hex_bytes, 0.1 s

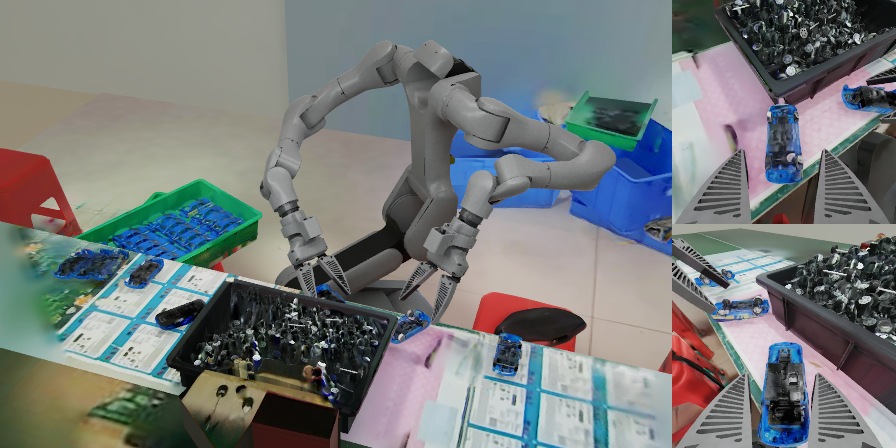R -12 1145 1339, 44 64 -63, -83 3 -55, 84. L 203 1112 1262, -46 82 -35, -62 -1 79, 98. Camera 1178, 0 56 83, 100 0 0

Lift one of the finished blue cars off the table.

8247FE74C7E380881F4947FB7F689180080080030C
